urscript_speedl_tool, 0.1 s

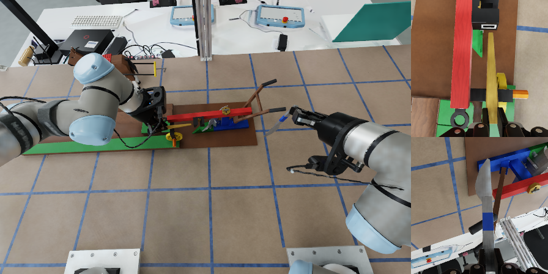R 240 434 269, -27 60 75, -94 -35 -7, 13. L -185 571 304, 26 97 4, 12 1 -99, 14. Camera 696, -4 91 41, 100 5 0

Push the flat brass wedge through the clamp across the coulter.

speedl(in_tool([0.056, 0.244, 0.105, 0.00, -0.16, 0.03]), a=5) # right
rq_move(255) # right
speedl(in_tool([0.000, 0.000, 0.000, 0.00, 0.00, 0.00]), a=5) # left
rq_move(255) # left
